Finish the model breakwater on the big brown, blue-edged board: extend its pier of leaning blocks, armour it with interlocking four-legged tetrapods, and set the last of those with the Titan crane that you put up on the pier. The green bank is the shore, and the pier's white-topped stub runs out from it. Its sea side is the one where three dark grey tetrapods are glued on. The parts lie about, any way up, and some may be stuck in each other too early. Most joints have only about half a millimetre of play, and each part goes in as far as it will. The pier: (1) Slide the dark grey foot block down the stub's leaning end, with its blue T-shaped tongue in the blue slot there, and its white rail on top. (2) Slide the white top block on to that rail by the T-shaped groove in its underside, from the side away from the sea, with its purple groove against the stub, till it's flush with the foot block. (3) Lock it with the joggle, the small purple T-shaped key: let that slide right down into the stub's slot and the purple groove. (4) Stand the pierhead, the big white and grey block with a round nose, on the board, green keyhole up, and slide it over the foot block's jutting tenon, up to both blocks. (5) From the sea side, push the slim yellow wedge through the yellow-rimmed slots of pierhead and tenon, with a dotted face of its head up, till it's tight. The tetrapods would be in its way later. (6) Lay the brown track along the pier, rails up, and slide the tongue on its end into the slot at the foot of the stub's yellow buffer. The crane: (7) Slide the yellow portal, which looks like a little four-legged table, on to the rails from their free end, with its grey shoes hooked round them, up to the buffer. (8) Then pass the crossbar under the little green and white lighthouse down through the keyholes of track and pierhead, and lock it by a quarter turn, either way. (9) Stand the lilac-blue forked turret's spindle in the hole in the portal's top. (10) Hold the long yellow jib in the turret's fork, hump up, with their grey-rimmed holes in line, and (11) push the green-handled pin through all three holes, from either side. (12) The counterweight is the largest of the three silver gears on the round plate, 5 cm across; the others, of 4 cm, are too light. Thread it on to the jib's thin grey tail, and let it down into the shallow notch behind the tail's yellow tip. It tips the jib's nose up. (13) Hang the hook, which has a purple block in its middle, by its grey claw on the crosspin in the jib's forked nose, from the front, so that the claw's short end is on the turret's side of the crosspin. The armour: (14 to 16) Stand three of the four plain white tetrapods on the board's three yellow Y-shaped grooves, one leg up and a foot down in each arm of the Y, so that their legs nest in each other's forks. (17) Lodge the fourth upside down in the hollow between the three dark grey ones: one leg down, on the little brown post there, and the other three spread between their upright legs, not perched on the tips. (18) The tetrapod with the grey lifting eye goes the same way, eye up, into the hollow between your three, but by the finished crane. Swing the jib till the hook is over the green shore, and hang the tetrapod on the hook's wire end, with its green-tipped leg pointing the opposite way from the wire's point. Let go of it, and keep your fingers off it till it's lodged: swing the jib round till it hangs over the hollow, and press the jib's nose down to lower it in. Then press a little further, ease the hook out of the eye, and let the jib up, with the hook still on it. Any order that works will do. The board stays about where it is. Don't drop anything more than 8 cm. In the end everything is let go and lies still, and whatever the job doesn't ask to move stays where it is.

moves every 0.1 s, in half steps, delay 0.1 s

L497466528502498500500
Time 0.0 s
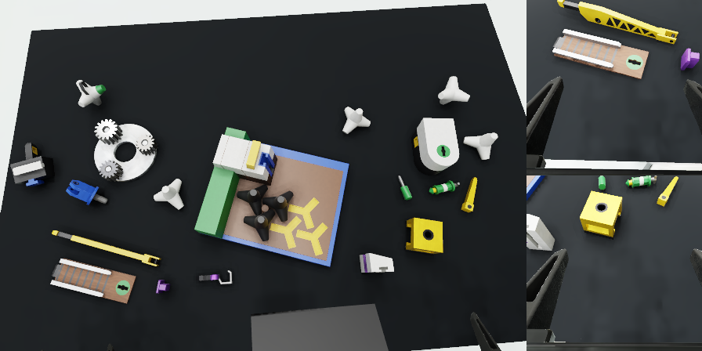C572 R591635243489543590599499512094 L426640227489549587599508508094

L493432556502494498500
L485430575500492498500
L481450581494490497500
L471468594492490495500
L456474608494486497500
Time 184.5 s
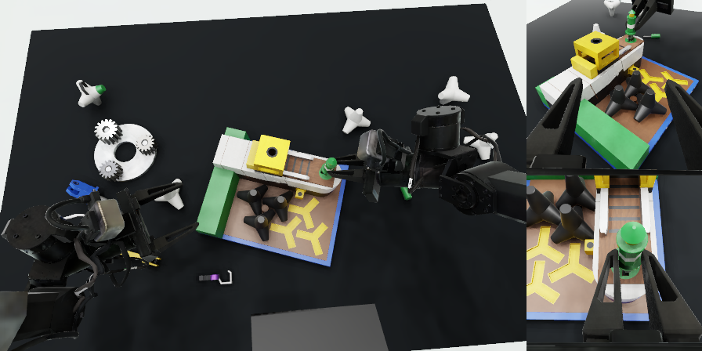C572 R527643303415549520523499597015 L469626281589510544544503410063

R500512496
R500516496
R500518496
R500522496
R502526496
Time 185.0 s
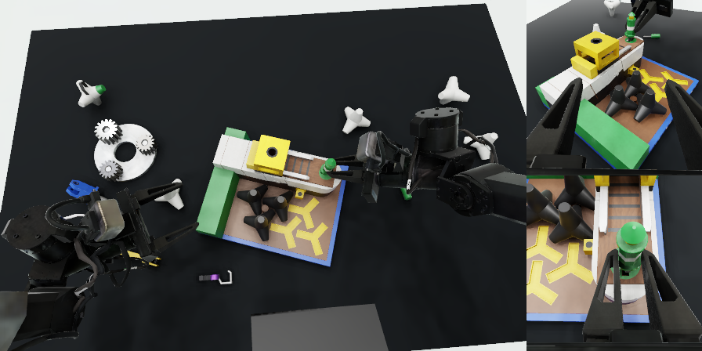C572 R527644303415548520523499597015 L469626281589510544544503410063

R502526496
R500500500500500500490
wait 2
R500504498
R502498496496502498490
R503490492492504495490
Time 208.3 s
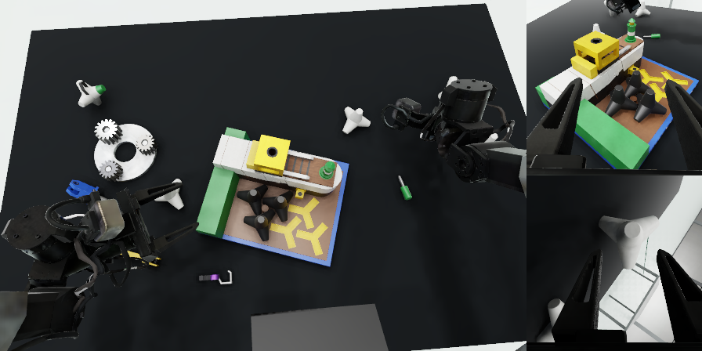C572 R595656346533556576506419558040 L469626281589510544544503410063

R498494502
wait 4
R507508517
R513518531500498498500
R517526534
R516536526
R510530519
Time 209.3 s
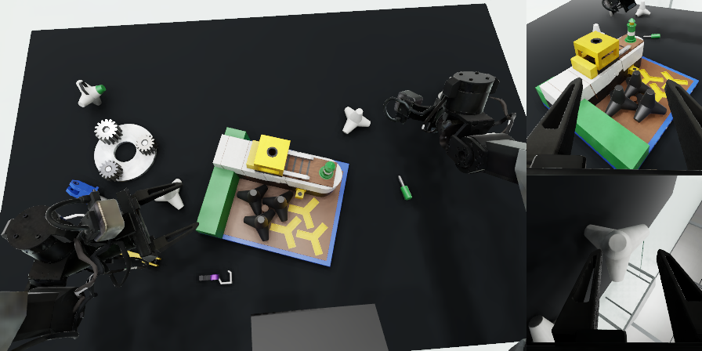C572 R597657352533555577505418556040 L469626281589510544544503410063

R509522513
R503514506
R502508502
R502506500498500500460
R502504498498500500460
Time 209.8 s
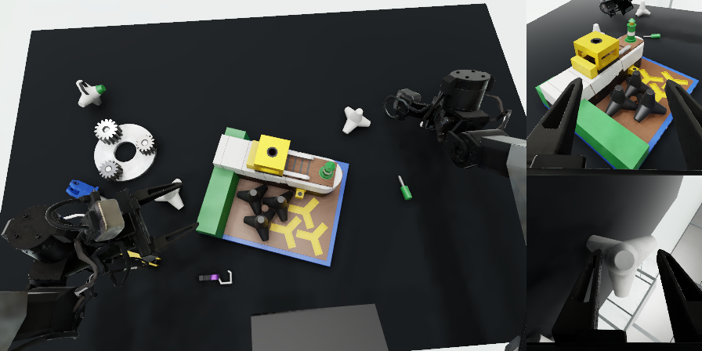C572 R598659354533555577505418557026 L469626281589510544544503410063

R502504498500502500475
R502504498500502500480
R502504498498500500480
R502504498498500500480
R502504498
R502504498
R502504498
R502504500
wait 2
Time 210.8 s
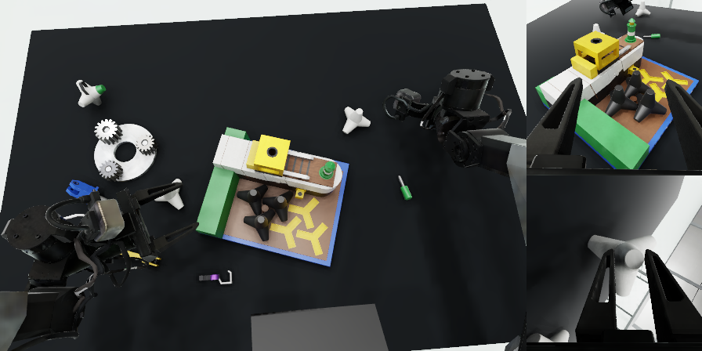C572 R598660354533555576505418557021 L469626281589510544544503410063

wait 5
R500466502
R498430504
R497386508
R495344516510500501490
R464340503515504513490
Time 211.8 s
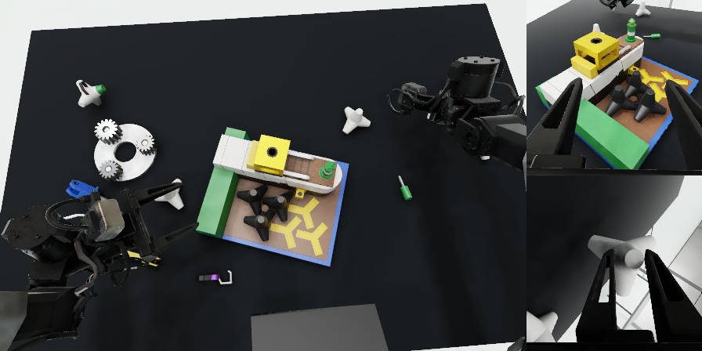C572 R599647354533560573504422562021 L469626281589510544544503410063

R431358486514508525490
R390408468509508535490
R373444458508510543490
R368464446504512545490
R373468438502514542490
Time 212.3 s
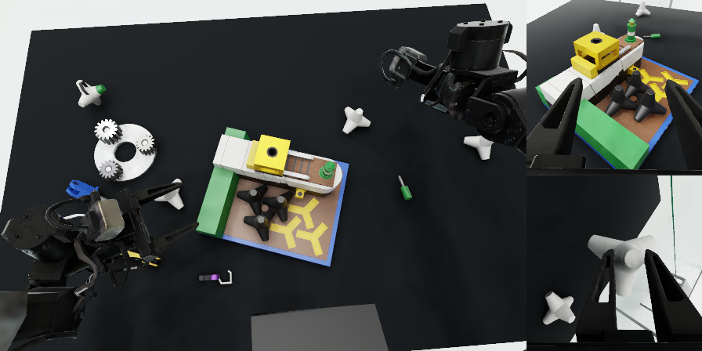C572 R575631345524565572536425555021 L469626281589510544544503410063

R380460433504514543490
R384454427502514544490
R391458418500514544490
R395464414500516542490
R402472407498518542490
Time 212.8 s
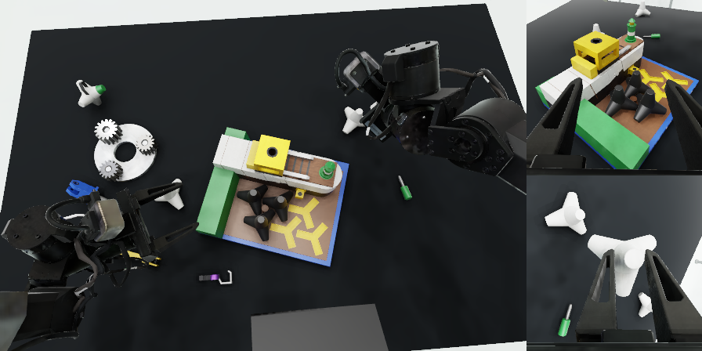C572 R546625327509572569571446546021 L469626281589510544544503410063

R405480399494516542490
R411482394494516542490
R418482390494518542490
R426488385494518540490
R432496383494516540490
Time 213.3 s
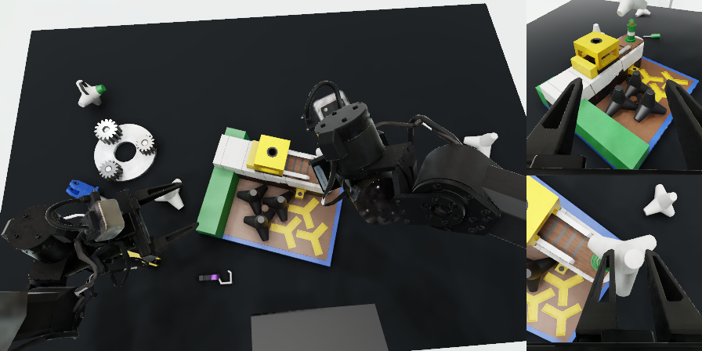C572 R524624301495576564593480532021 L469626281589510544544503410063

R453544417495510528490
R474588451497504516490
R502604480497504506490
R511598489
R510578495
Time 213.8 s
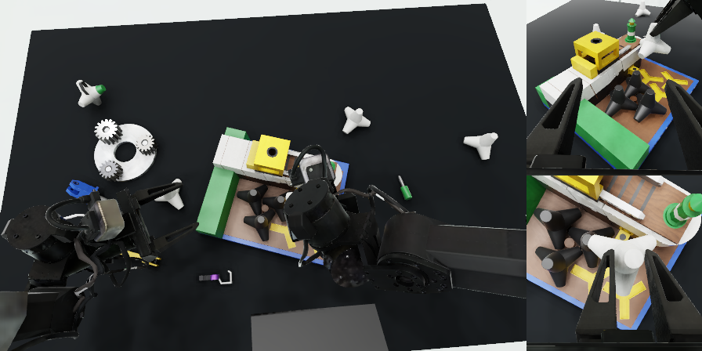C572 R518644289487577563596494527021 L469626281589510544544503410063

R507564495
R502542496
R500526498
R498508500
hold
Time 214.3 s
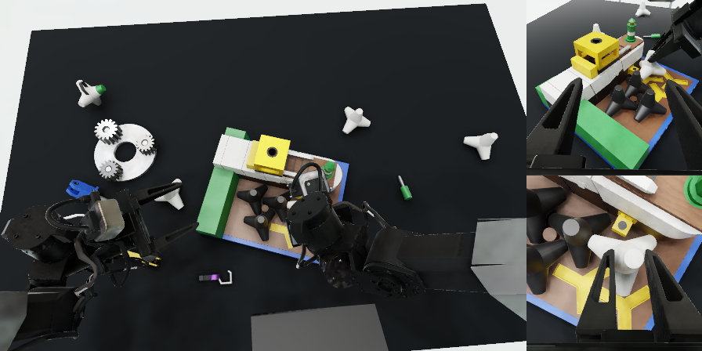C572 R518653288488577563596494527021 L469626281589510544544503410063

R500494502
R500494500
R500496500
R500496500
R500494502
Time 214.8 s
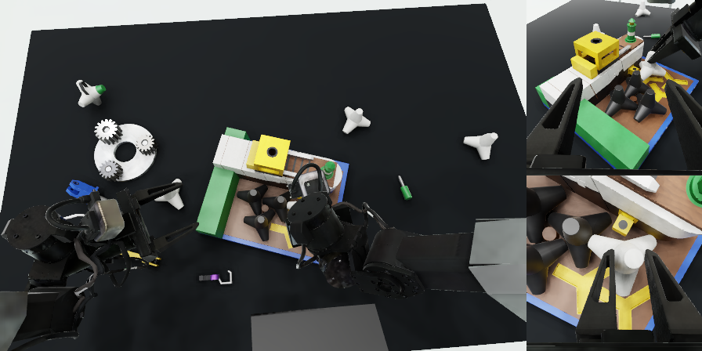C572 R518653288487577563596494527021 L469626281589510544544503410063

R500496502
R500496500
R500494500
R500494500
R498496500
R498494500
R500494500
R500494502
R498494500
R498494500
R500496500
R500496500
R500494500
R500494502
R498494500
R498494500
R500494500
R500494500
R500500500505500494490
R500506500509498489490
R498510498507498491490
R498514496
R498512498
R500508498
